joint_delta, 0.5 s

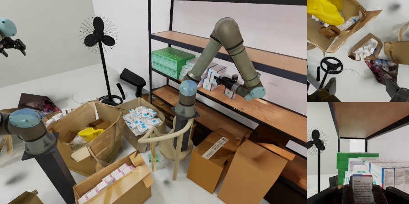R joints -35 -67 119 -50 -45 -1, 146 -830 821, 98 18 3, 18 -98 0, 24. L joints 72 -127 111 -103 -83 -15, 371 529 1087, 48 -2 -88, 2 100 -2, 87. Camera -802 60 1399, 77 -27 -57, -33 -94 0

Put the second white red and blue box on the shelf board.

R484496488515486501499
